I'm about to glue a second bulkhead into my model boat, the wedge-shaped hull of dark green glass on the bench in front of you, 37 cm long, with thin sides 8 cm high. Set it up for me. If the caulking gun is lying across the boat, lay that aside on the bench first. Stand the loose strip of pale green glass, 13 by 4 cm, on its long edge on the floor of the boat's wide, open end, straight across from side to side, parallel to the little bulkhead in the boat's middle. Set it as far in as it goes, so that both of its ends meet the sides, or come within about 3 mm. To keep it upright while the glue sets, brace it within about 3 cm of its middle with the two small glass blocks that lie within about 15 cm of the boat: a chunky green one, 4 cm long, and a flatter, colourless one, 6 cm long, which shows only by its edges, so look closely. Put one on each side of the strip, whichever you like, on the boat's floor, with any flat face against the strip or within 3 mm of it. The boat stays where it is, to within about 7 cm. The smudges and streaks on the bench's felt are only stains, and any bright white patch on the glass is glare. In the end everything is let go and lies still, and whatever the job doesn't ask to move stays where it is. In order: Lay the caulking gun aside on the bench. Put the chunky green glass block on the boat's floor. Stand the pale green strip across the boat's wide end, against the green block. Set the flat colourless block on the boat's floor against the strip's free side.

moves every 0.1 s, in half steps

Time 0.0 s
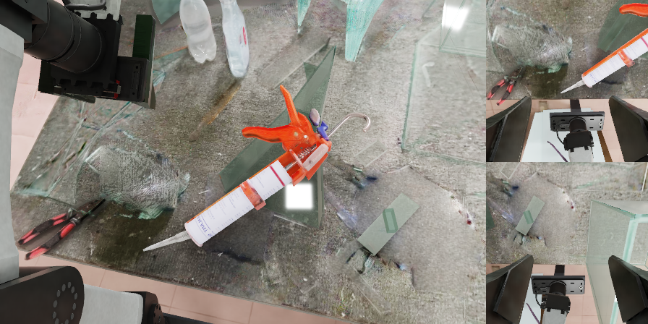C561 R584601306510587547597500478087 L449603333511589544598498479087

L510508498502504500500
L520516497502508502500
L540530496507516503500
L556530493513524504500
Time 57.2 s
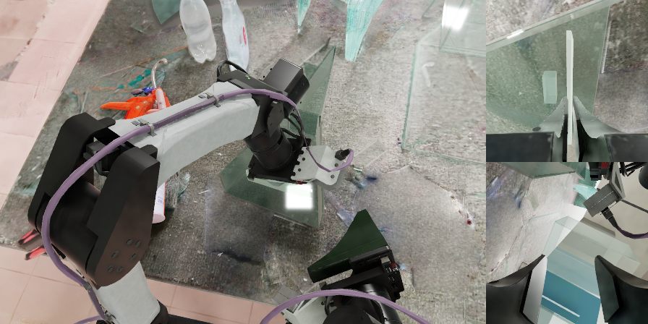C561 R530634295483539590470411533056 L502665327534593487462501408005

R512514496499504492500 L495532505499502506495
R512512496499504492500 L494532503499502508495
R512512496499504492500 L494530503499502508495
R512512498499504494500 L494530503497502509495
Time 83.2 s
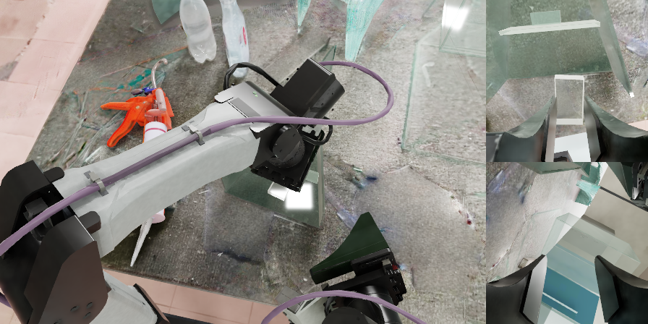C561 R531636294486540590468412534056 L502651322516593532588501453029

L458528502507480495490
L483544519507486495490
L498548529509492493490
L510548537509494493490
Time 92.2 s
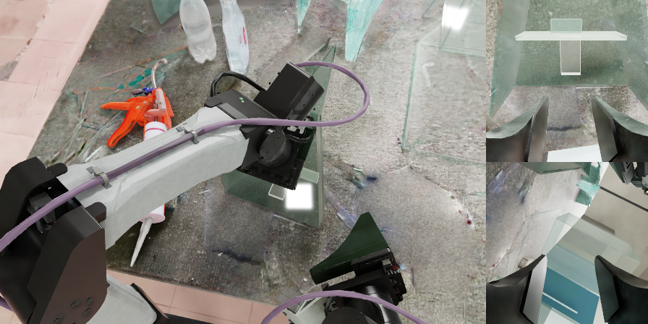C561 R531636294486540590468412534056 L499656326515592535591501458049

L498466486503496495500
L498468486503496495500
L498466486503496495500
L498466486503496495500
L498466486503496495500
L498466488503496495500
L498466488503496495500
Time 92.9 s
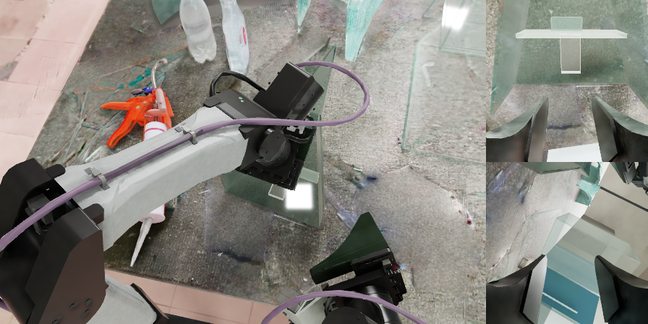C561 R531636294486540590468412534056 L499655326515592535591501459049

L500470490505496495500
L500476490503496495500
L498478490504496497500
L499478492
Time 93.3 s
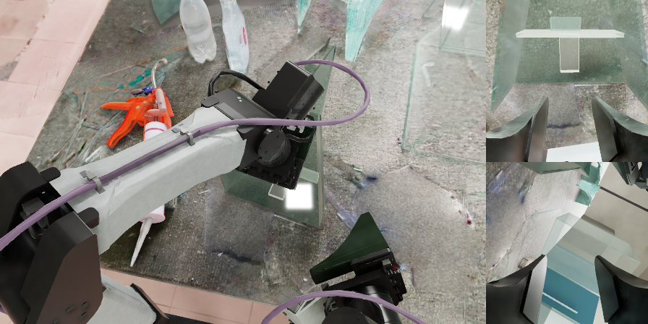C561 R531636294486540590468412534056 L499655326516592535591500459049

L497478492
L499478492
L499478492
L499478492
L499478492
L499478492
L499480494
L498488498
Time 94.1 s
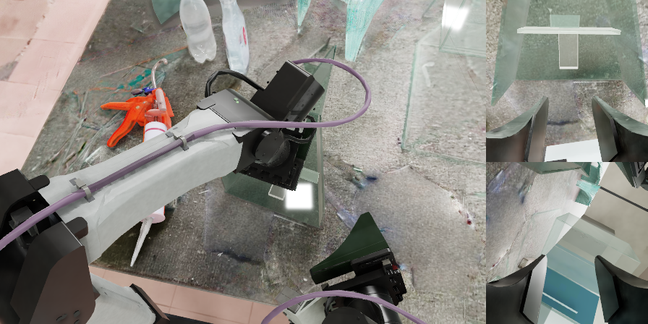C561 R531636294486540590468412534056 L499652325516592537592500460049

L498496500
hold
hold
hold
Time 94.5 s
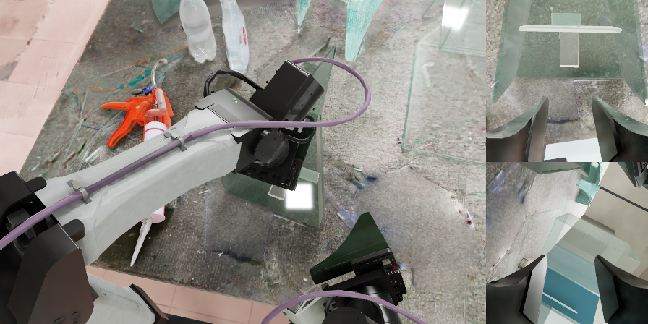C561 R531636294486540590468412534056 L499652325516592537592500460049

hold
hold
hold
hold
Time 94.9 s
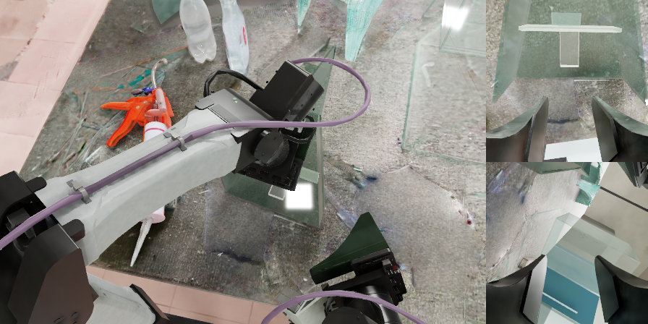C561 R531636294486540590468412534056 L499652324515592537592500460049

hold
hold
hold
hold
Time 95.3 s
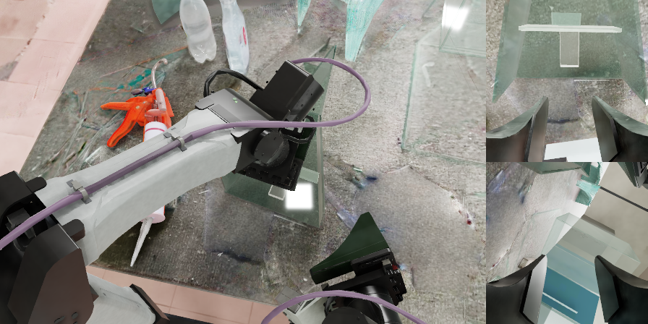C561 R531636294486540590468412534056 L499652324515592537592500460049

hold
hold
hold
hold
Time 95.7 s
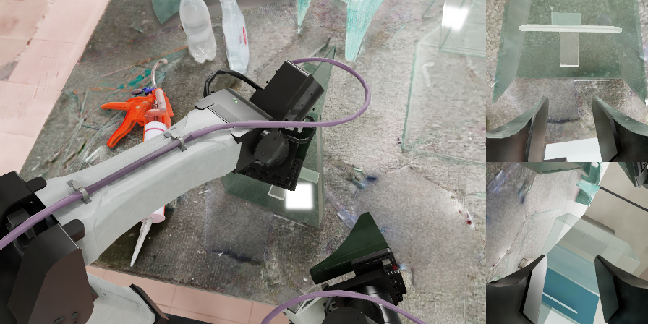C561 R531636294486540590468412534056 L499652324515592537592500460049

done
